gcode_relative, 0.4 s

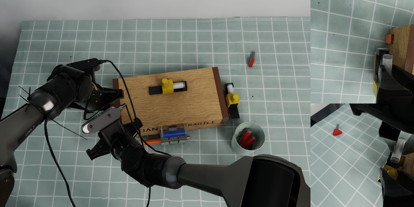R 259 149 73, 61 46 -65, 60 -80 0, 15. L 318 161 75, 19 -9 -98, 12 -99 12, 14. Camera 3 0 849, 38 3 -93, 0 -100 -3

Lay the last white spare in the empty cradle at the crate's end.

T1 G91 G1 X0.0 Y0.0 Z0.0 A0.0 B0.0 C0.0 S0.0
T2 G91 G1 X1.0 Y1.5 Z-3.6 A0.2 B0.0 C0.5 S0.0
